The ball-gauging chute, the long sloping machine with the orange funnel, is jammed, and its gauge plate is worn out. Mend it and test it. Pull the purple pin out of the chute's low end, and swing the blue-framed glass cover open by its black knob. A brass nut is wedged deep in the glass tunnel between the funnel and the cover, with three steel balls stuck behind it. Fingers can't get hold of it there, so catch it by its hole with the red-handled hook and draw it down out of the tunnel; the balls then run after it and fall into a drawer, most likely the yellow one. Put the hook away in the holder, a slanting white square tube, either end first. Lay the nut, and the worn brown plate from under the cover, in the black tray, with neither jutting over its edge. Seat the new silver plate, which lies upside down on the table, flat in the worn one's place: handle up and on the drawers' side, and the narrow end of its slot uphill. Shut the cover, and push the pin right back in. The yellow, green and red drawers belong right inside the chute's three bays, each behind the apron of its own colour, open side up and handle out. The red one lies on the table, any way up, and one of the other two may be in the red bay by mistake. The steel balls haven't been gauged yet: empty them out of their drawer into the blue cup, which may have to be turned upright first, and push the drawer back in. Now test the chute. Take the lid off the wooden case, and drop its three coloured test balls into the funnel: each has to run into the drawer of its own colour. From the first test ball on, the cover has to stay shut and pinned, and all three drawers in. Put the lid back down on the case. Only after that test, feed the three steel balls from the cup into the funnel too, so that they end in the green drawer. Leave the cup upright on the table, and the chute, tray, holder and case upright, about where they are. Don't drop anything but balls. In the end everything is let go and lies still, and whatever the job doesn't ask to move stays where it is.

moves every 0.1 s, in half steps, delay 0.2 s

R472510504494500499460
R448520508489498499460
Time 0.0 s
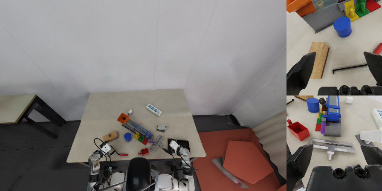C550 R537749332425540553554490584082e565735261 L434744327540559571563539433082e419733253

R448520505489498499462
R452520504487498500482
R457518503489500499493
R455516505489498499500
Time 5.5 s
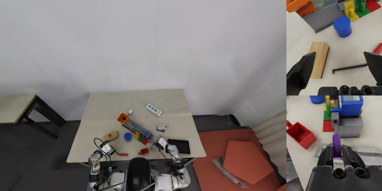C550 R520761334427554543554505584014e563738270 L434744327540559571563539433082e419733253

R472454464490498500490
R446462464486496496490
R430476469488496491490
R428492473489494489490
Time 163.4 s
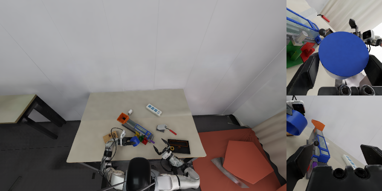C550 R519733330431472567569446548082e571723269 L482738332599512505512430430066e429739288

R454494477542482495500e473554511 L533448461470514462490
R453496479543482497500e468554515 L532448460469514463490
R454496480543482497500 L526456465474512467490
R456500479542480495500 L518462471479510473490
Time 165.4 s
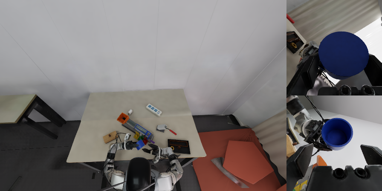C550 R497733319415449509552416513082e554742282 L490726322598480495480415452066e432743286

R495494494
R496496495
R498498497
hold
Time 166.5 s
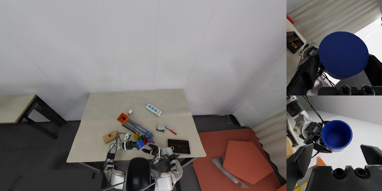C550 R496732319415448508553416513082e553742283 L490726322598480495480415452066e432743286

R458468508
R465476504
R472480504
R480486503
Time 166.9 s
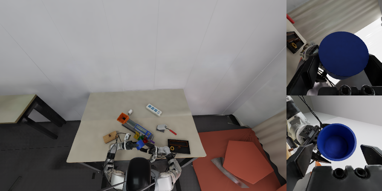C550 R489727319415447506553417514082e551743284 L490726322598480495480415452066e432743286

R484488502
R491494502
R496496501
hold
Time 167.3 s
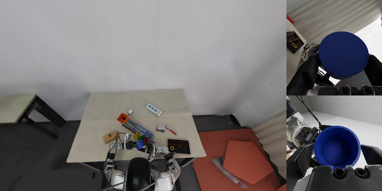C550 R486725320415447507553417514082e550743285 L490726322598480495480415452066e432743286

hold
R498498501500500500460
R498500501500500500460
R500500500500500500460
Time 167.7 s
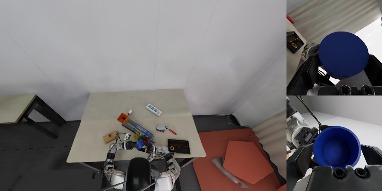C550 R486725320415447507553417514069e550743285 L490726322598480495480415452066e432743286

R500498500500500500460
R500498500500500500460
R500500500500500500460
hold
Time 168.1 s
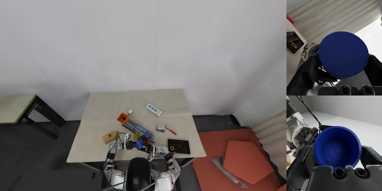C550 R486725320415447507553416514066e550743285 L490726322598480495480415452066e432743286

hold
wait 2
L500502500500500500514
L500500500500500500514
L500502500500500500513
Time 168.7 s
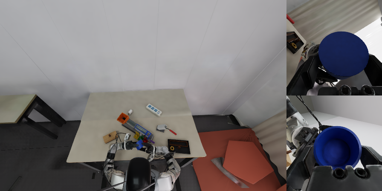C550 R486725320415447507553416514066e550743285 L490726322598480495480415452066e432743286

hold
hold
hold
hold
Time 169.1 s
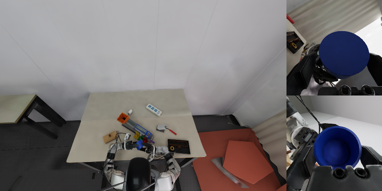C550 R486725320415447507553417514066e550743285 L490726322598480495480415452079e431743286

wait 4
L481506502
L461510502
L446518502
L441518503
L438516503502494509500
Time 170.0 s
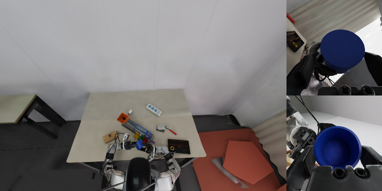C550 R486725320415447507553416514066e550743285 L485727322598479495479415452079e429741285

L440514504504488515500
R504504505488494494490 L438510503507478522500
R510508510474488490490 L440504504512472529500
R512510516463486486490 L440498504513470533500
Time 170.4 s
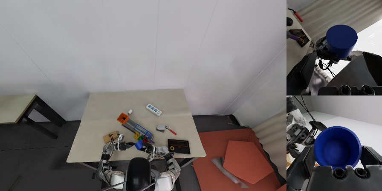C550 R485725320414449506552416515066e551742286 L475731323599487501489413451079e423737281

R511510517459486484490 L441492506515470532500
R504510515458488482490 L441492506515470532500
R498512514458490479490 L439494507515470532500
R488512514459492477490 L439492507516470533500
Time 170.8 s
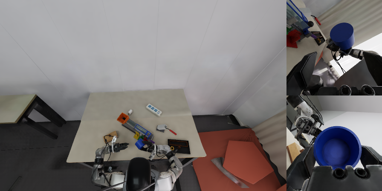C550 R487727323409460508540416537066e555737288 L464733323598507518516416447079e418732273

R483512514460492475490 L438494508514470534500
R477514513459496474490 L438492508514470534500
R474516513459498471490 L435494508514468534500
R470516513461500470490 L435494508516468536500
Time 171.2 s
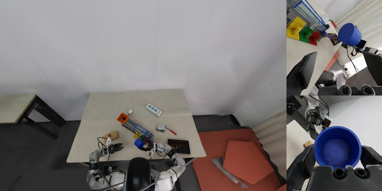C550 R484730325403478511524422557066e558730291 L454734323590524535541425448079e415728265

R467516513461502470490 L433496509516468536500
R463520511462506468490 L433494509514468537500
R460522511462508468490 L432496507514468537500
R456524512464510467490 L431498506512468539500
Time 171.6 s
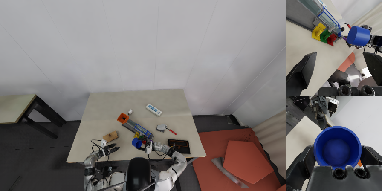C550 R477733327401498513511433574066e558725295 L444735324576538552563438453079e414726259

R454526513464512467490 L431498506512468539500
R453530511466514466490 L431498506512468539500
R454532513467516468490 L430498504512468539500
R454534516467522470490e448498538 L428498503511468537500
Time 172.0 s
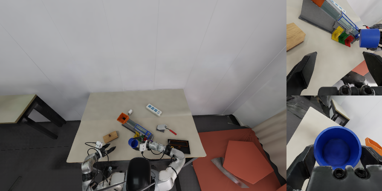C550 R468737329403521516503448585066e554721300 L433736325557549566582456463079e415725254

R455534517467524470490e439500535 L427498504511466537500
R456534522468528472490 L427498504511466537500
R458530528472530474490 L427500501511466540500
R461536528471534477490 L427500501509468541500
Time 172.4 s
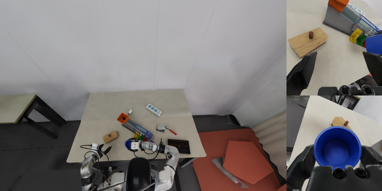C550 R459745330411541519504466594066e544720307 L423737325534553578594475477079e416727250

R462536530471536479490 L427498501510468538500
R462538530471538482490 L437498501508472532500
R463538531470540485490 L448498498507476528500
R466540532471540489490 L465498497502486519500
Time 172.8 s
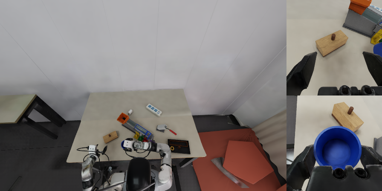C550 R450753332422557524517482597066e530721310 L412738326509553584600495492079e418728248

R470538533474540493490 L478496497501492512500e500490490
R484524528483530495490 L486496498499496506500
R490522523486524498490 L490498497
R490520520490518500490 L493498498
